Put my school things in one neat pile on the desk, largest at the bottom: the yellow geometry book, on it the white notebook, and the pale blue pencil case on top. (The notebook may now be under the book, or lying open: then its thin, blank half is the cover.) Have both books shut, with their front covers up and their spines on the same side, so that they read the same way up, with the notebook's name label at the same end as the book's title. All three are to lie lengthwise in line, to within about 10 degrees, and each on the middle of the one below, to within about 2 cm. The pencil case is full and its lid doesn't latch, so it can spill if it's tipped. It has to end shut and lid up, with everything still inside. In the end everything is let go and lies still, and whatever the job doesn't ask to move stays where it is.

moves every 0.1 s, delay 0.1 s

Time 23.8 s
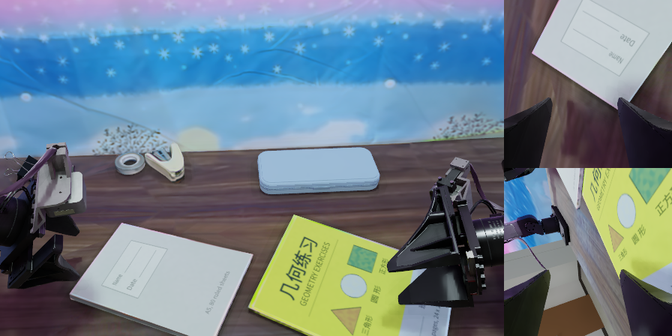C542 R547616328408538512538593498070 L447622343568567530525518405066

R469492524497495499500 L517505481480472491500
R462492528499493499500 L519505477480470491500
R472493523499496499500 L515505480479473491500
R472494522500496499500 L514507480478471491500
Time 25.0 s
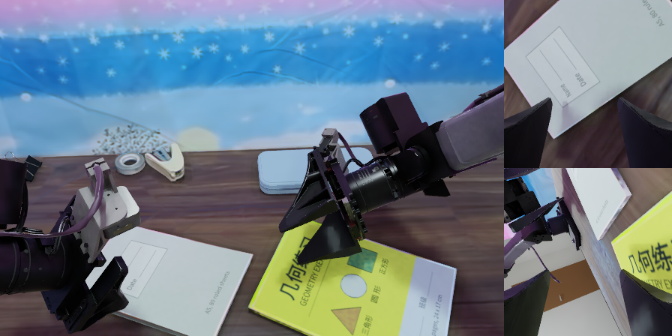C542 R516616343409538485539592502070 L462621331556565552558514420066

R466496522503493500500 L509509488485466491500
R459497526504491501500 L511507487486465490500
R469497520505493501500 L505506492487466490500
R469497519505492502500 L503506493488465490500
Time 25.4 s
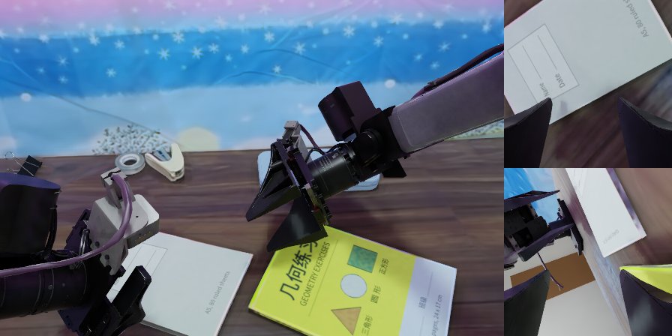C542 R506616348411539478540592503070 L467622327550566556567512427066

R466497521505491502500 L506506492490464490500
R460498523506489503500 L508506490491464490500
R468497516506491503500 L503505494492465490500
R472497514506492504500 L500505497492465490500
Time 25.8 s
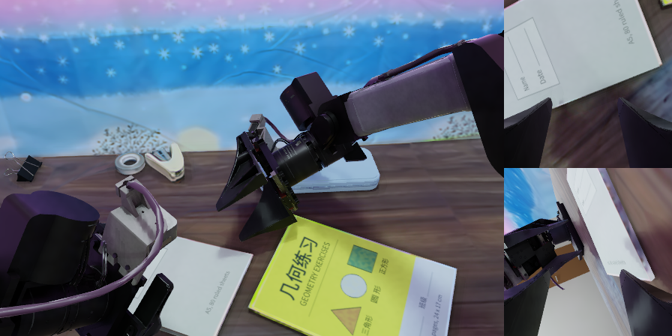C542 R495618354414540470541591505070 L472623323543567561576510436066

R476496513505492504500 L501504498493467490500
R477498513505493504500 L502503497494469490500
R479499510505493504500 L502501499495471489500
R482498507505494504500 L503497501496473488500
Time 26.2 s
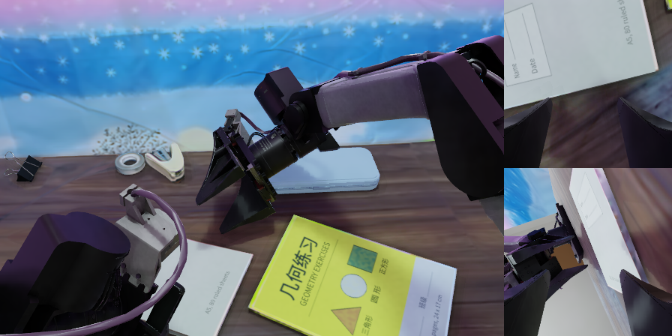C542 R489618357415541465540591508070 L473624321534568565583510446066

R484497507505495504500 L504496502496475488500
R486497506504495504500 L506495502497477488500
R487497505504496504500 L507493503497478488500
R488498505504496504500 L508491503498478487500
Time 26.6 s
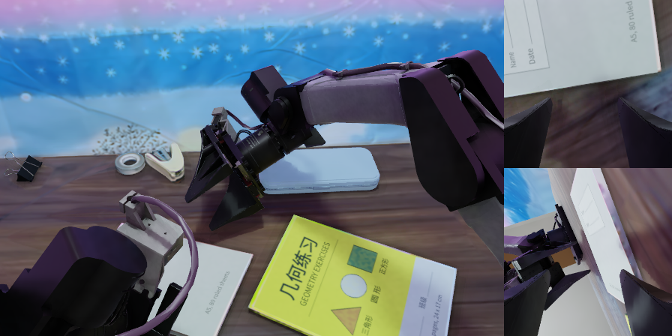C542 R485619359416540463540591511070 L473626319528569566587510452066

R488497504503496503500 L509490503498479487500
R489497503503496503500 L509490504499480487500
R492497502504497504500 L508490505499481487500
R494497501504497504500 L508489506499482487500
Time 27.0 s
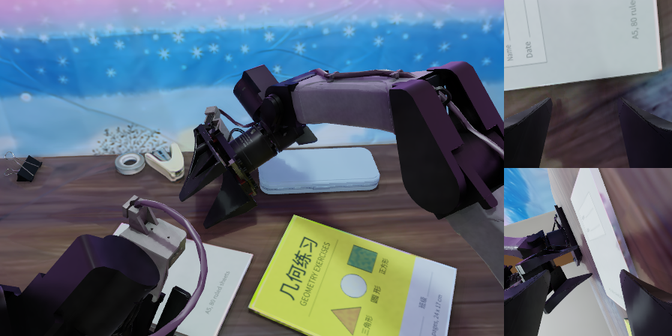C542 R483619360417541461539591511070 L473627319525570567589511455066

R495496501503497504500 L508490506499483487500
R495496501503498503500 L509490505498483487500
R495496500503498503500 L509490505498483487500
R496497500502498502500 L507492504498484488500
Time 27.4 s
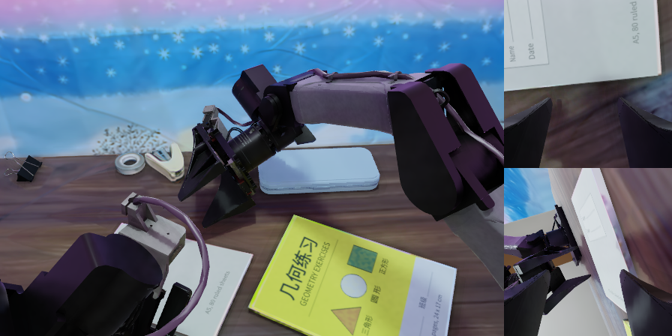C542 R482619361417540461538592513070 L473626319524569568590511458066

R496497500502498502500 L505496501498486489500
R498499500 L504499500497489490500
L503500499497491490500
L503500499497492492500
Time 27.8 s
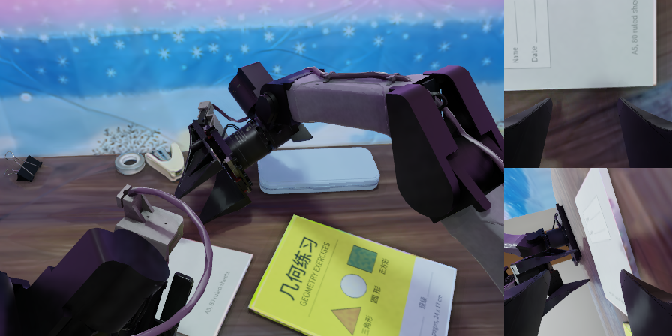C542 R481618361417539460536592516070 L474624320522568570593508464066

L503500499497493493500
L502500499498495494500
L501500500499497496500
hold
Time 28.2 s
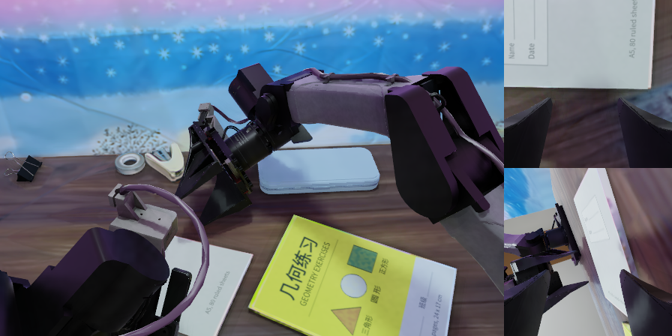C542 R481619360417539460536592515070 L475624320522568570595502469066

hold
hold
R500507499 L501507500
R500512498 L502513500499500499500
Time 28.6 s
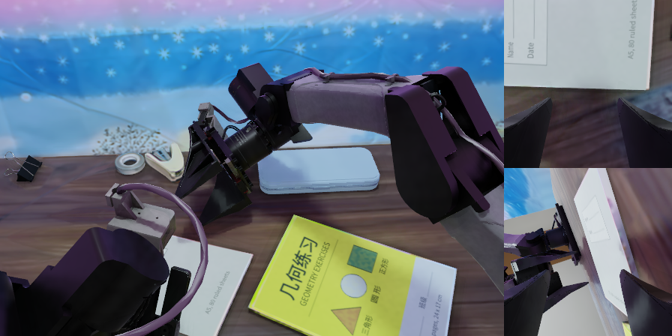C542 R481619361417539460536592515070 L475624320522567571595500470066

R501516497 L499520499
R502517495497501498500 L493523495497500504500
R503518494496501498500 L491523494496500504500
R502517493496501498500 L493521495497500503500
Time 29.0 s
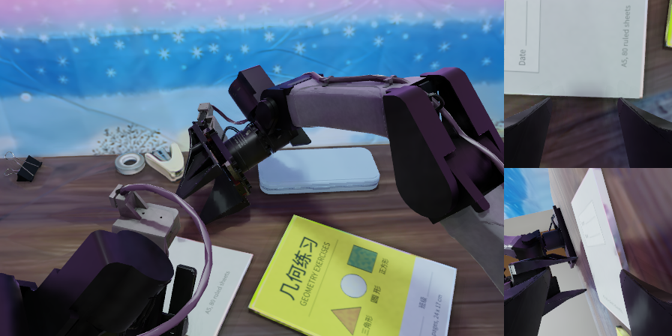C542 R481621361416538461534592518070 L477625321524566572595498470066

R503516493496501497500 L494522495497500503500
R502515493496501497500 L492523495497500504500
R502515494496501497500 L492523495497501504500
R502515494496501497500 L492521495497501503500
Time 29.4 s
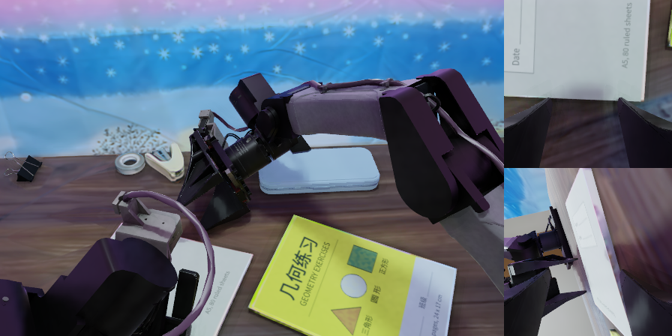C542 R481623361416538462534592518070 L478628322524565572596497471066

R503514494496501497500 L491518494497501504500
R503513494496501497500 L491516494497501504500
R503511494496501497500 L492514494497501504500
R503510495496501497500 L492513494497501504500
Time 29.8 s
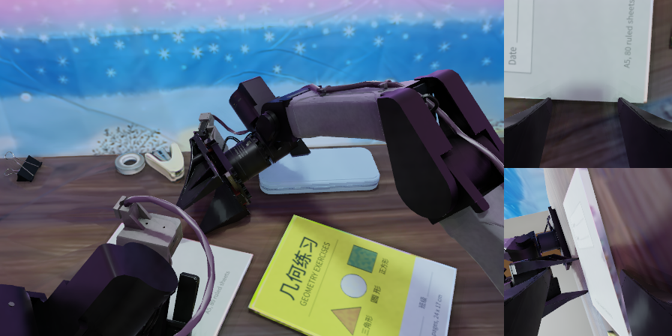C542 R481625360416538462534592518070 L478630322524566572596496471066

R503509495497500497500 L492513494497501504500
R503509495497500497500 L492513494497501504500
R502508496497500498500 L493511495498501503500
R502508497 L496506497
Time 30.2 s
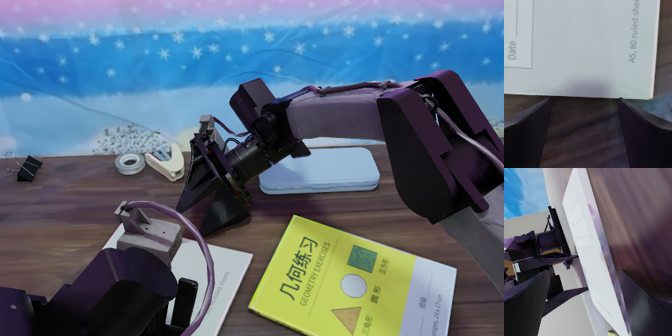C542 R481625360416538461534593516070 L477631321523567571596498471066

R502508497 L496506497
R501508498 L496506497
R501508499 L496506497
R501507501 L496506497
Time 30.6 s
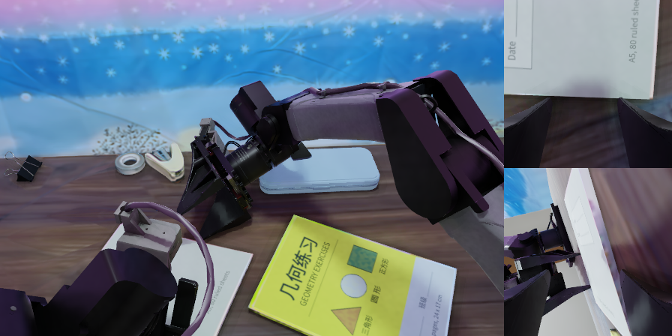C542 R481625359416536460534593514070 L477632321523567571596498471066

R500507501501501498500 L496506497
R500507501 L496506497
R500506500 L496506497
R501506501 L495506497
R501506501 L496506497
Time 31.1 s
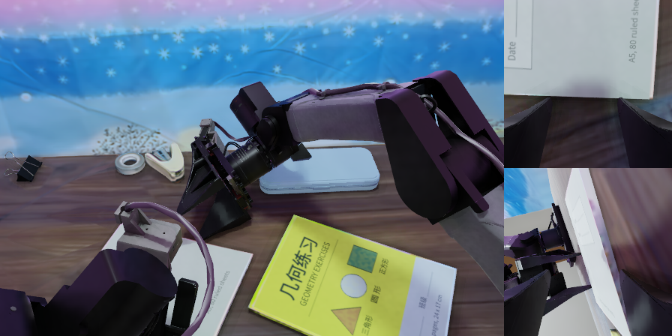C542 R481625359416536459533593514070 L477632321524567571596498471066

R501506501 L496505497
R501506501 L496506497
R501506501 L496506497
R501506501 L496506497
R501506501 L496506497
R501506501 L496505497
R501506501 L496505497
R501505501 L496501498
R501503501 L496497499
R501503501 L498497503
R501503501 L503496508
R501503501 L505497511
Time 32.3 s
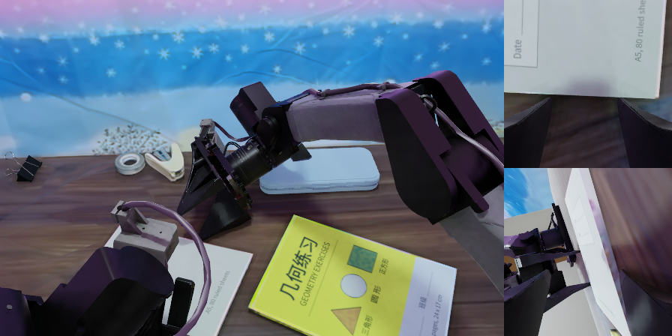C542 R481625359416536459533593514070 L476632322522567571596498472066

R501503501 L509494514
R500503498 L510494514
R499503495 L511494514
R497503491 L510494512
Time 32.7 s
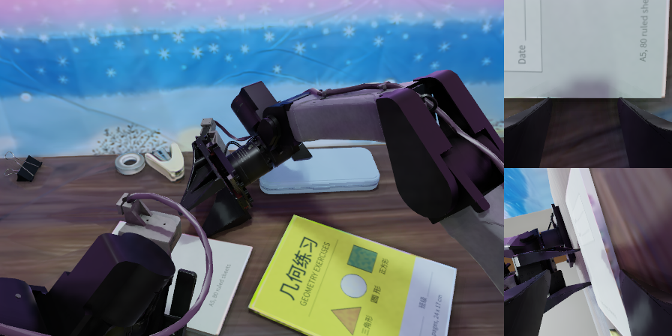C542 R481625359416536460533593514069 L476632325521568570596500471066

R500500500500500500500 L500500500500500500500
L500500500
hold
L499502499
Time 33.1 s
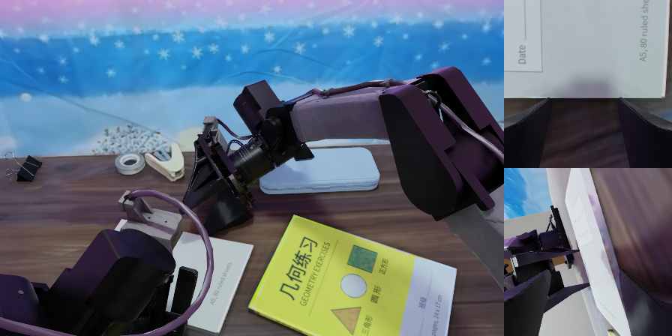C542 R482625360415536462533593515069 L476632325521568570596500471066

R498502499502499500500 L500504500
R497504498504499500500 L500505501
R497505495505499501500 L500505502
R497505492506499501500 L501504503
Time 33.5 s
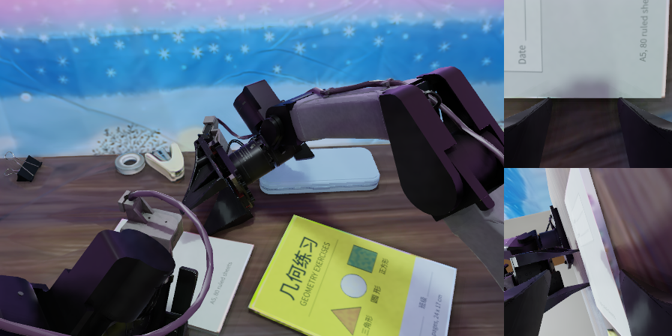C542 R482625360415536462533593516069 L476632325522567571596500471066

R497505489505499500500 L502503504
R496506487503499498500 L502503504
R495506486502499498500 L501503502
R494506485502499497500 L501503501
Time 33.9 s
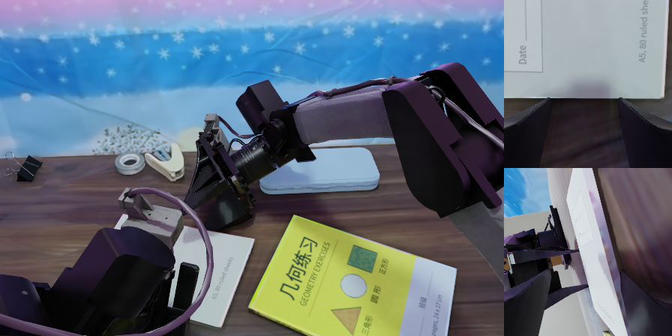C542 R482625360414535463529594519069 L477632327522566572596499472066

R494505485501499497500 L501503500
R494505486501500497500 L501503499
R495505488501500497500 L501503499
R496505489500500497500 L501503499
